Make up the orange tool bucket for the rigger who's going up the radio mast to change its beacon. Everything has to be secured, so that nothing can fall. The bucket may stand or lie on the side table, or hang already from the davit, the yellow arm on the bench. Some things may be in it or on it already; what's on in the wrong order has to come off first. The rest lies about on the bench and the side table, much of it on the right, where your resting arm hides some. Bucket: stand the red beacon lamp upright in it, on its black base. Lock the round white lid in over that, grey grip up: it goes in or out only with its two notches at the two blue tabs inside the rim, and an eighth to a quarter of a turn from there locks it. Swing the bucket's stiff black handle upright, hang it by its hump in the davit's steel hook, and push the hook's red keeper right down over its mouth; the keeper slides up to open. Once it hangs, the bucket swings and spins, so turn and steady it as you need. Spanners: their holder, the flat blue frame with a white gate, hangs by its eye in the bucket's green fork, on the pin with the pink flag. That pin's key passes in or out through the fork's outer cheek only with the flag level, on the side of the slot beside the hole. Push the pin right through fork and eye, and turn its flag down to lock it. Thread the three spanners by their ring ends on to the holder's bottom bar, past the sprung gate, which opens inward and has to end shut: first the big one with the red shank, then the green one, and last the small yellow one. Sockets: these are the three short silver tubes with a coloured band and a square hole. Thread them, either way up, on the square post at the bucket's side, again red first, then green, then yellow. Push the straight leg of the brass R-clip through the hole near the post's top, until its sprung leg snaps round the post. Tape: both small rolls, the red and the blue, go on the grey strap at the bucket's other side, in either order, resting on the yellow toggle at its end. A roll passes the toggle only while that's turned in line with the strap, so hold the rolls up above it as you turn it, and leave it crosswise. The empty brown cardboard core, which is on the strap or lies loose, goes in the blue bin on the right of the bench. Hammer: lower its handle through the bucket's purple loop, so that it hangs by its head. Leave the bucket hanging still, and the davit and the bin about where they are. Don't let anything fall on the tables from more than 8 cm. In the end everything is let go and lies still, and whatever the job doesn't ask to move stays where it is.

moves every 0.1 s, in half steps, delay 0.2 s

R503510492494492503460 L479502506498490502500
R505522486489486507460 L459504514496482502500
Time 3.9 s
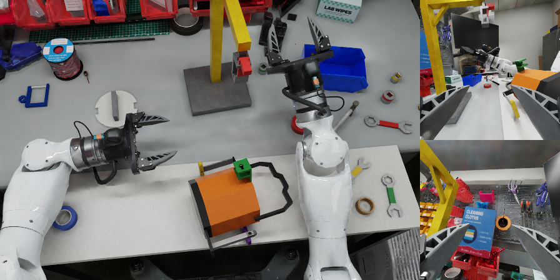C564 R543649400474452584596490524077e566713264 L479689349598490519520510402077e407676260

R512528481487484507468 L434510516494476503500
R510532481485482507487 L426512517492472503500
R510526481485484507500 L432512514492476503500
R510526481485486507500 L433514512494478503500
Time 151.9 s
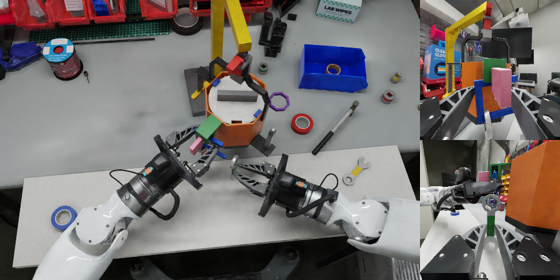C564 R512691331410505544544492590013e625633267 L501673343574479564566503425048e405689227

hold
hold
hold
R490498501496504500490
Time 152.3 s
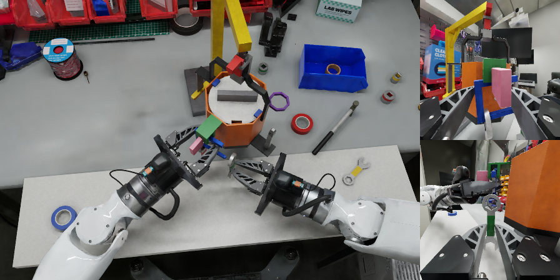C564 R512691331411504545544492589013e625634267 L501673343574479564566503425048e405689227

R482498502492508501490
R471500507494510501490
R465506515498510500490
R461506515498508500490
R465506513498506500490e479512536
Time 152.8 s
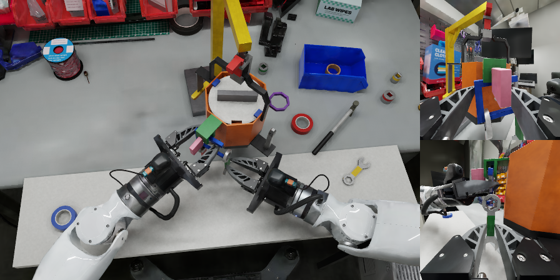C564 R506691335415506553552495585013e622634272 L501673343574479564566503425048e405689227

R471506511500506500490e481514528
R479504510
R481506506
R487504511
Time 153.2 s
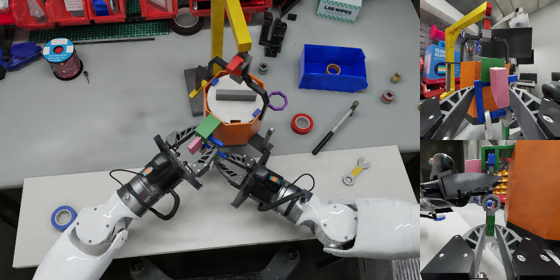C564 R501692336417506555555495583013e618635278 L501673343574479564566503425048e405689227

R487504511
R489504509500502500490
R489504509
R489504507
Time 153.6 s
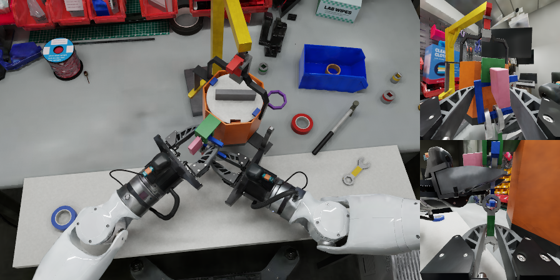C564 R499693338417506556556495583013e616636281 L501673343574479564566503425048e405689227

R493502505
hold
hold
hold
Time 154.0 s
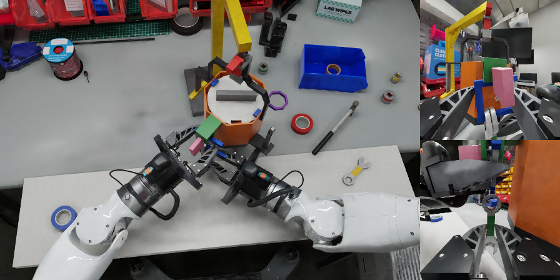C564 R497693339417506556556496583013e614636282 L501673343574479564566503425048e405689227

R500500502500500500521
R500500502500500500521
R500500500500500500516
hold
hold
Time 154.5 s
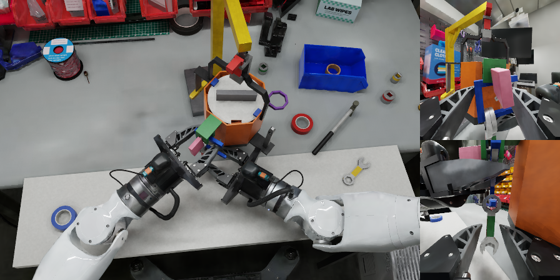C564 R497693339417506556556496583032e614636283 L501673343574479564566503425048e405689227

hold
hold
R519498488
R539498473
R551498464500490500500
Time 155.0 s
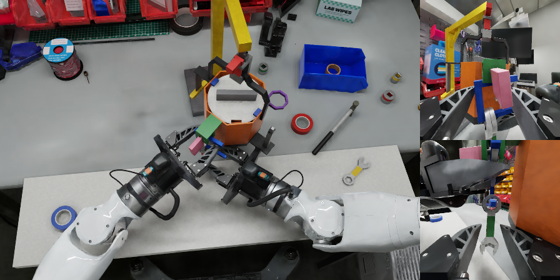C564 R499693339417506556556495583033e616636280 L501673343574479564566503425048e405689227

R558496459500480500500
R559494471500482500500
R560510479503482492500e543514424
R562522479508476483500e536518429
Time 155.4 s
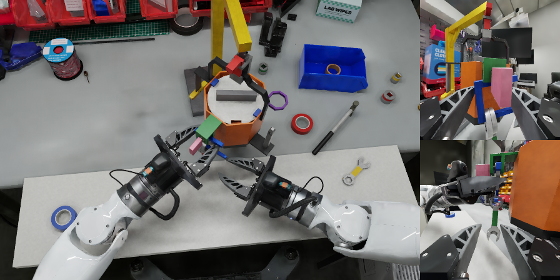C564 R510693329410507543543495590033e626637266 L501673343574479564566503425048e405689227

R543514496505488488500
R535518507505490486500
R540534500508482477500
R553536513511482471500
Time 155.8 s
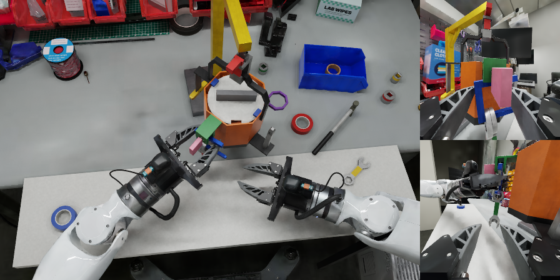C564 R517696326407514533532489594033e630637258 L501673343574479564566503425048e405689227

R553528519509482471500
R554522521509482469500
R554518523511482469500e494480503
R554514523511484469500e494482503
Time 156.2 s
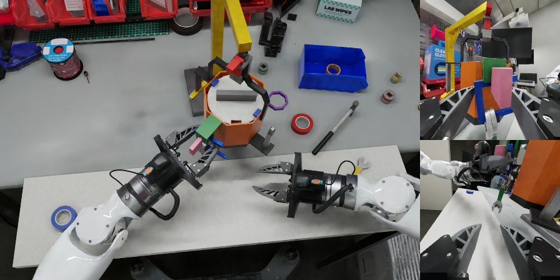C564 R527703327408532521514479597033e629634258 L501673343574479564566503425048e405689227

R554508523509484469500
R555506519509484469500
R557506519509484469500
R559504515507484468500
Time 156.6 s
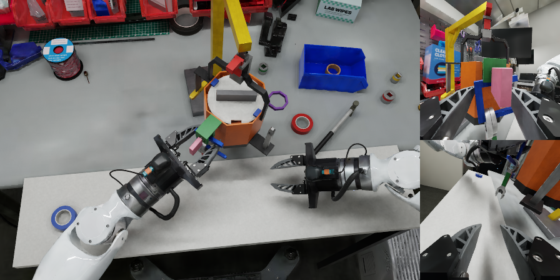C564 R538707330415552511496471596033e627629260 L501673343574479564566503425048e405689227

R561504516507486466500
R559502515507486466500
R559500511507486468500e490480505
R561500512507486468500e490482503
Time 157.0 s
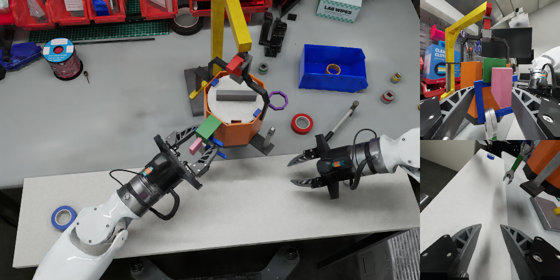C564 R552709332431572504475471592033e623621262 L501673343574479564566503425048e405689227

R557496513507486468500
R559496511507486466500
R561496512507486466500
R561498510505486468500
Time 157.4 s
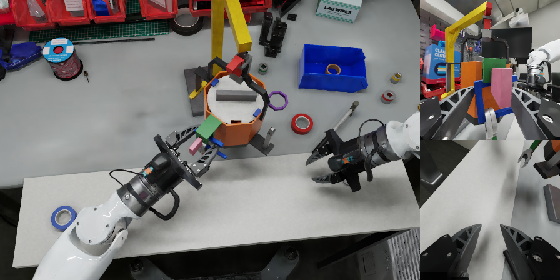C564 R565709334450586501459475587033e620616263 L501673343574479564566503425048e405689227

R562498508505486468500
R564498508505486466500
R562496508503486466500
R558494505503486470500e490490505
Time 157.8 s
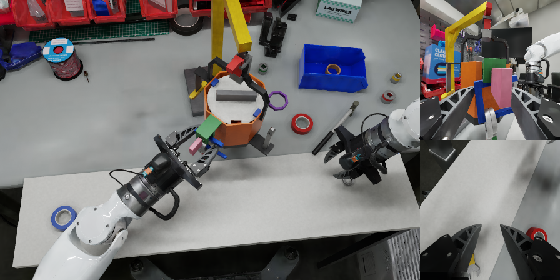C564 R578709336472596500444484581033e616611264 L501673343574479564566503425048e405689227

R550496504502488474500e496496502
R534496507504492482500
R518496504501496490500
R516498501501496490500
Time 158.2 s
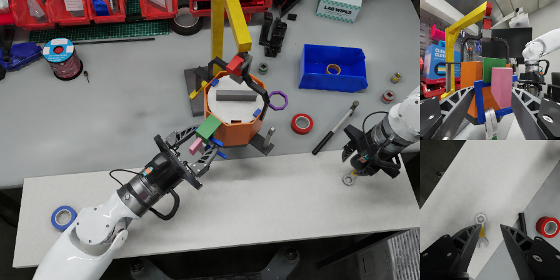C564 R587708337487599500436492577033e614609265 L501673343574479564566503425048e405689227

R522498502501496488500
R520498500501496490500
R518498500501496492500
R516498499499496492500
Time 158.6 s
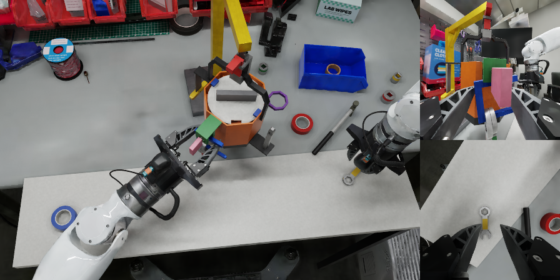C564 R591708337495600501434496575033e613608266 L501673343574479564566503425048e405689227

R516500499499496492500
R516500501501498492500
R512500501501498494500
R506500499
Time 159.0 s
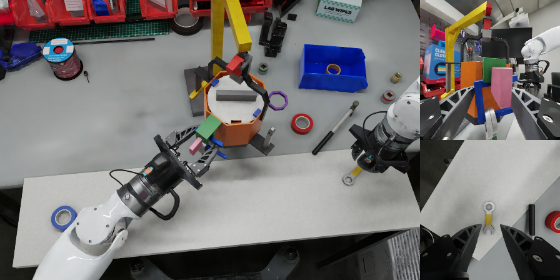C564 R593708337500600501432499573033e612607266 L501673343574479564566503425048e405689227

hold
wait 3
R504522502
R504538504
R504542500498498500500
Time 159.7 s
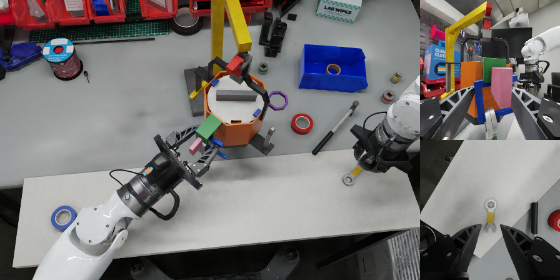C564 R594709338501600501431500572033e612607267 L501673343574479564566503425048e405689227

R504536500
R502526500
R502520500
R502518500
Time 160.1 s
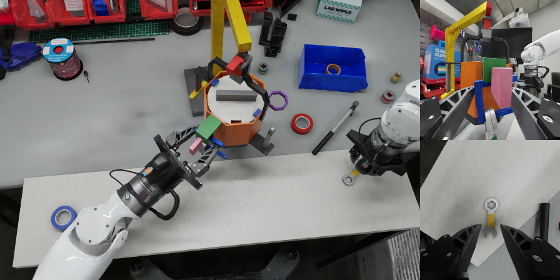C564 R595716338501600500430501572033e612609269 L501673343574479564566503425048e405689227

R502516500
R500516500
R500516500
R500516500
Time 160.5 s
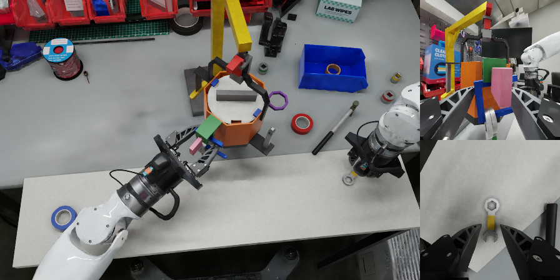C564 R595719338501600501430500572033e612610270 L501673343574479564566503425048e405689227

R500510500
R500504500
hold
hold
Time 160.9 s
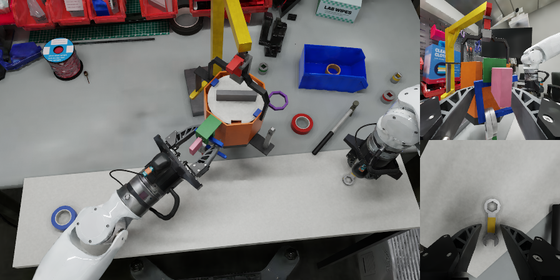C564 R595721338501600500430501572033e612611271 L501673343574479564566503425048e405689227

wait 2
R500500500500500500467
R500500500500500500467
R500500500500500500481
R500500500500500500487
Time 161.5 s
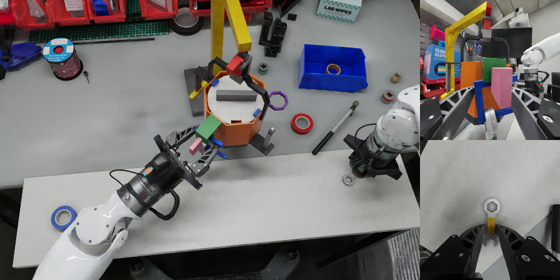C564 R595721338501600500430501572013e612611271 L501673343574479564566503425048e405689227

R500500500500500500487
R500500500500500500487
R500478500
R500454500
R474440500501506512490
R448438497502512524490
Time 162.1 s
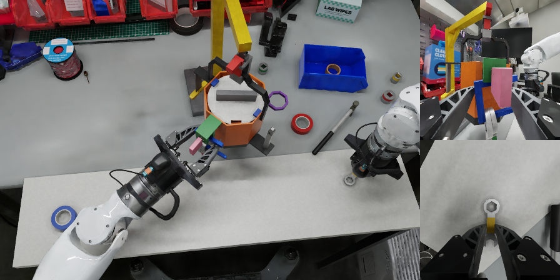C564 R595717337501600500431501572013e613610269 L501673343574479564566503425048e405689227

R436454494501514530490
R432468492499514532490
R463486493498506518490
R462488495498506520490e521520488
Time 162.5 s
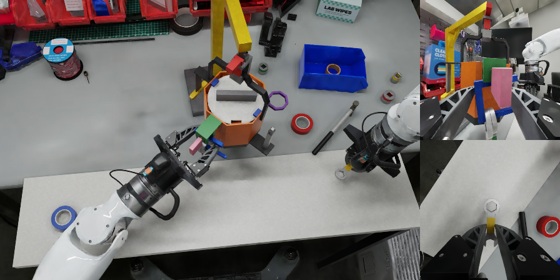C564 R582708336479598500440487579013e616611264 L501673343574479564566503425048e405689227

R443486489497512530490e528528484
R433486488497516534490
R433486486495514534490
R435488486495514534490
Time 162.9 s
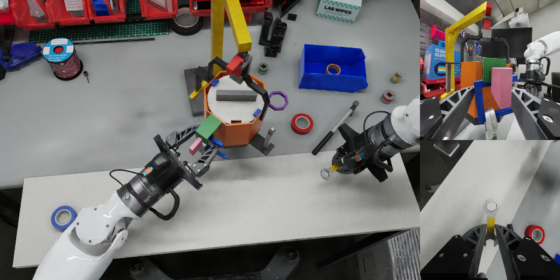C564 R572705334462593501450479584013e620615262 L501673343574479564566503425048e405689227

R435490486495514534490
R435490484493514534490
R437490484493514532490
R439492483493514532490e526550482
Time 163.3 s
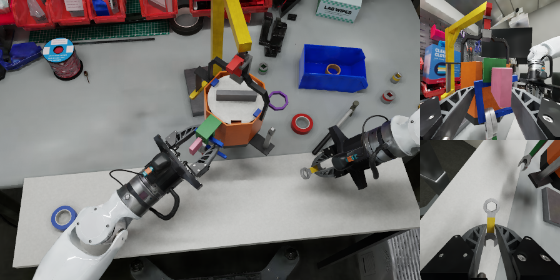C564 R558702332440580503466471589013e625621258 L501673343574479564566503425048e405689227

R438490480491514533490e526554480
R433488482491514535490
R435488484491514533490
R437488482491514533490
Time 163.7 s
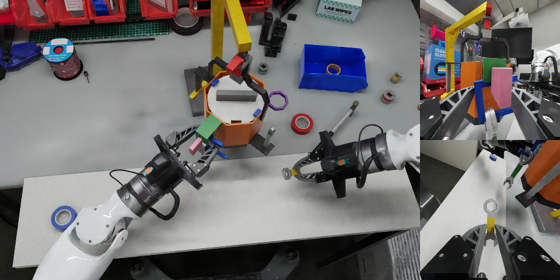C564 R543700329422562508485470594013e630631254 L501673343574479564566503425048e405689227

R438488480491514531490
R438488478489516531490
R438486478487516531490
R441486483489516531490
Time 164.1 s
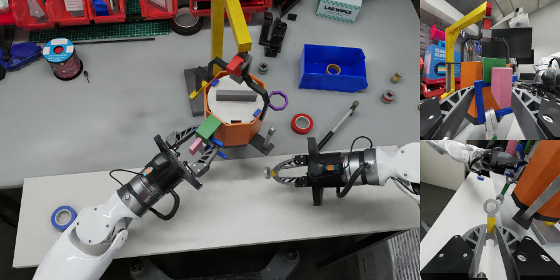C564 R532697327412545514502473596013e632637252 L501673343574479564566503425048e405689227

R443484487489518531490e505530490
R453484492489520529490e505530488
R458482496492522527490
R468482495492524525490
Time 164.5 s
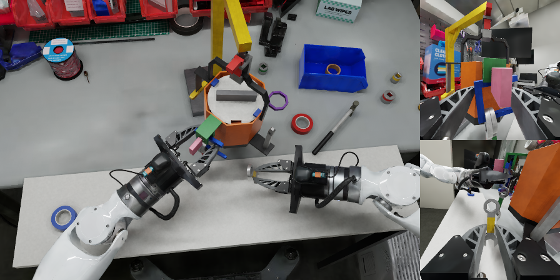C564 R522693327407526525521483596013e633643249 L501673343574479564566503425048e405689227

R477486490490524525490
R478492496492516517490
R478500500497508508490
R480502502498504502490
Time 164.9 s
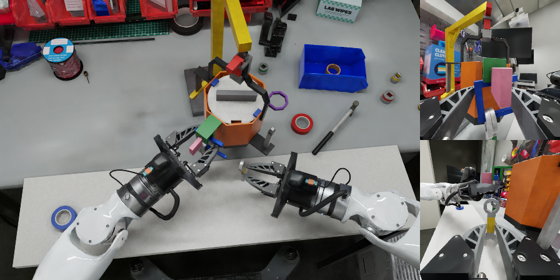C564 R516689328409512541540492591013e633645249 L501673343574479564566503425048e405689227

R482502500498502502490
R484498503500504504490
R486500503
R484500501498502502490
